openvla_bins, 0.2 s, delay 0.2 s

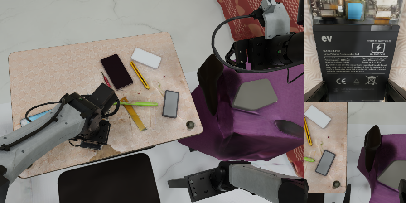R 232 -115 521, -23 -14 96, 96 -20 20, 98. L -192 112 695, -14 38 91, 98 16 9, 62. Camera 728, 14 -36 -92

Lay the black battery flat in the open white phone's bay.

128 128 128 128 128 128 255 128 128 128 128 127 130 134
